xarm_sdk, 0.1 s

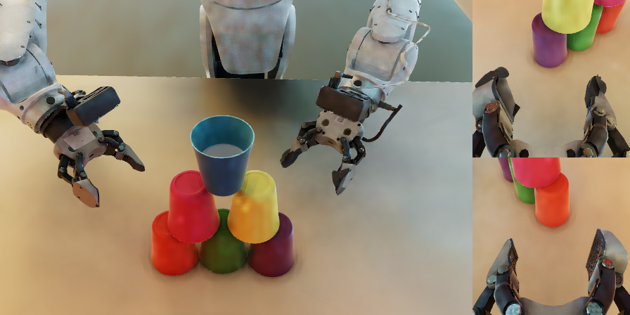R 519 -191 100, 52 71 -47, 81 -59 0, 87. L 496 110 100, 71 -53 -46, -59 -80 0, 83. Camera 959 -10 595, -71 0 -70, 0 100 1
right.set_servo_cartesian([519.4, -190.9, 99.9, -179.8, -62.3, 53.5])
right.set_gripper_position(613)
left.set_servo_cartesian([496.1, 110.1, 99.9, -179.9, -62.6, -36.5])
left.set_gripper_position(589)

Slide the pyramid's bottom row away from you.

right.set_servo_cartesian([516.7, -190.7, 98.0, -179.6, -61.9, 53.5])
right.set_gripper_position(618)
left.set_servo_cartesian([494.9, 110.9, 99.4, -179.9, -62.4, -36.4])
left.set_gripper_position(593)
